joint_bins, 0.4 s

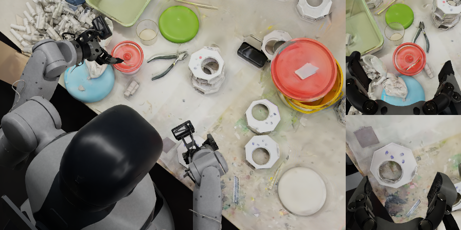R joints -74 -61 56 -121 -58 -29 87, 317 -81 111, 20 33 -92, 95 -28 11, 103. L joints 109 -80 -124 -133 51 -31 -61, 350 349 226, 78 -21 -59, -26 -96 0, 121. Camera 96 -185 1858, 13 14 -98, 71 -70 0

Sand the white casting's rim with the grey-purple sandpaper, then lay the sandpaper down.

197 128 35 157 160 141 129 169 128 128 128 128 128 128 128 255
